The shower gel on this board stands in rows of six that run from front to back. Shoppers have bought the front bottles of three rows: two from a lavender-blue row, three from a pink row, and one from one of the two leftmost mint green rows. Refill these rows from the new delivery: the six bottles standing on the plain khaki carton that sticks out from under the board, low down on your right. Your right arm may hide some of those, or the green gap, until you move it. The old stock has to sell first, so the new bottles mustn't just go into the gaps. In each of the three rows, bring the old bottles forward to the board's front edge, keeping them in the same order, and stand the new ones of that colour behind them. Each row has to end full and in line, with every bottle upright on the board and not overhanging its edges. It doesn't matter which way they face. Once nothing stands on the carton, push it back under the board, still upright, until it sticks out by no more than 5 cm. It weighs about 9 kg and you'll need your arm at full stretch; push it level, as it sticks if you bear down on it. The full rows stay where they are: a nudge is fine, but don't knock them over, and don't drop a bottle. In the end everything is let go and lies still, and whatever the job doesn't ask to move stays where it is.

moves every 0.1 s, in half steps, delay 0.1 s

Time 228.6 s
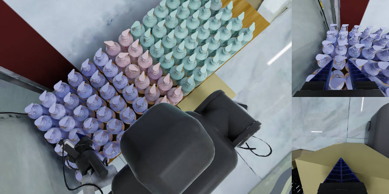C580 R622845283533594505431528433000e588712269 L415743248440559553566500575050e470705148

R433510548508498515500
R431510551508496515500
R427510552507496517500
R425510554508496518500
R424510555509496516500
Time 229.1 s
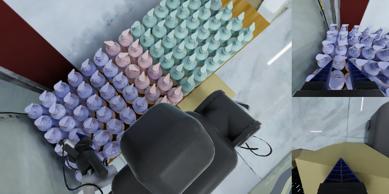C580 R621844284533594505431528433000e589711269 L415743248440559553566500575050e470705148

R424508555509498516500
R500500500500500500500
R500500500
R496500504
R493500505
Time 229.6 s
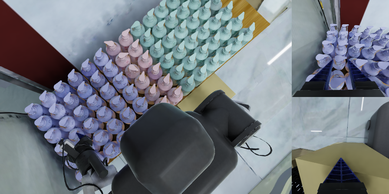C580 R621844284533594505431528433000e589711269 L415743248440559553566500575050e470705148

R492500506
R493500507
R493500507
R493500507
R488504508503498505500
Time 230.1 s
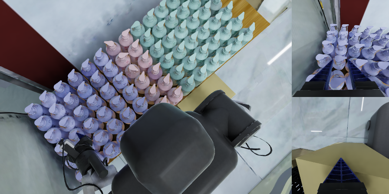C580 R621844284533594505431528433000e590711269 L415743248440559553566500575050e470705148

R482508511506498508500
R473508519506500508500
R463508523505500507500
R456508528505498510500
R451508531505498510500
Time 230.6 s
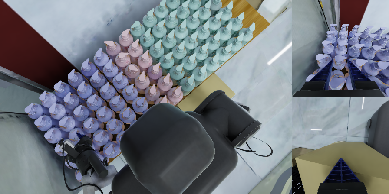C580 R621845284531595508431528433000e589711268 L415743248440559553566500575050e470705148

R448508534505498512500
R444508536505498512500
R443508537505496512500
R440508538506496514500
R439508539506498514500
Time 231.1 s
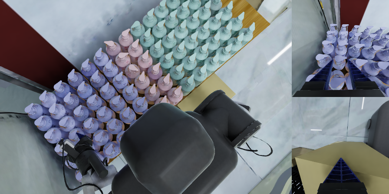C580 R620844285531595507432528432000e589711268 L415743248440559553566500575050e470705148

R437508541506498514500
R436508542506496514500
R436508542508496515500
R435510544508496515500
R433510545508498515500
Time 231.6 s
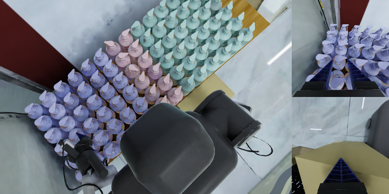C580 R619844285531595508432528432000e590710268 L415743248440559553566500575050e470705148

R432508547508498515500
R431508548507498517500
R429508550507498517500
R431508551508496515500
R429506552509496514500
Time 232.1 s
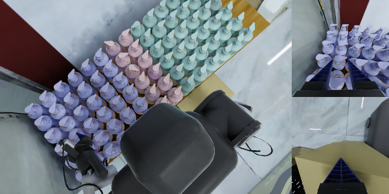C580 R619844285530595508431527433000e591710268 L415743248440559553566500575050e470705148

R428506554508496515500
R429506552508498515500
R434506551509496514500
R435504552509496514500
R434504551508498515500
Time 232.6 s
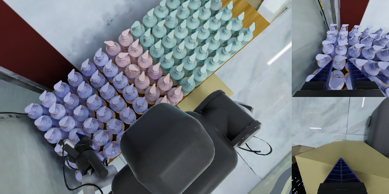C580 R617844287529595509432527432000e591710268 L415743248440559553566500575050e470705148

R434504551508498515500
R435504552508496515500
R435502552506496514500
R434502553508496512500
R432502555509496514500
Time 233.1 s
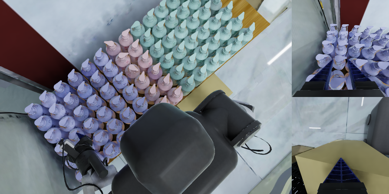C580 R615844289528596509431527433000e592709269 L415743248440559553566500575050e470705148

R435502552509496514500
R435502552509496514500
R434500553509496514500
R432500555508498515500
R433500558508496515500
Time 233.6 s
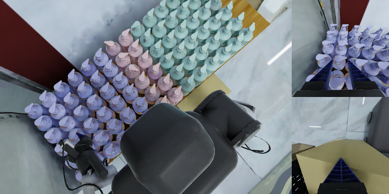C580 R612843291527596511431527433000e593709269 L415743248440559553566500575050e470705148

R434498559509494514500
R429498562509496514500
R427498564511496515500
R429498562509494514500e495504506
R430498561509496514500
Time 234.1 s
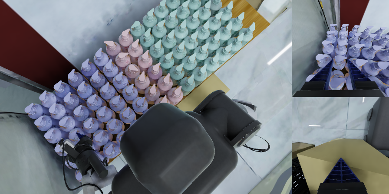C580 R610843294526596512432527432000e594708269 L415743248440559553566500575050e470705148

R428496559511498515500
R428496559511496515500
R428496559511496515500
R430496561509496514500
R430494561509494514500
